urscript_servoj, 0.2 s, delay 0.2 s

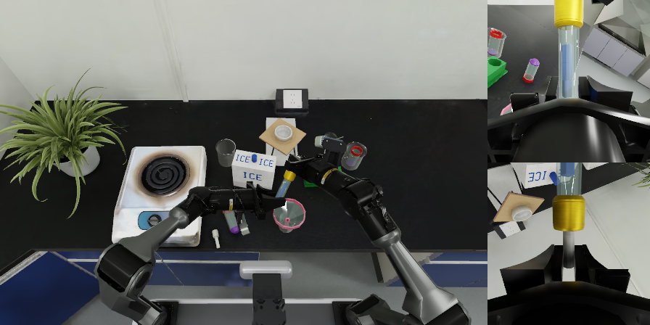R joints 27 72 -77 5 39 30, 334 -113 364, 77 43 -47, -18 85 49, 11. L joints -31 94 -61 79 -52 90, 272 -69 267, 12 -98 -16, -87 -18 46, 22. Camera -117 17 998, 57 1 -82, 0 -100 -2
servoj([0.4660, 1.2542, -1.3436, 0.0856, 0.6738, 0.5190]) # right
rq_move(223) # right
servoj([-0.5495, 1.6423, -1.0623, 1.3840, -0.9040, 1.5760]) # left
rq_move(191) # left

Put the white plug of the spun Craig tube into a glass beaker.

servoj([0.4184, 1.2723, -1.4242, 0.1457, 0.7373, 0.4625]) # right
rq_move(255) # right
servoj([-0.5483, 1.6423, -1.0622, 1.3840, -0.9039, 1.5760]) # left
rq_move(255) # left
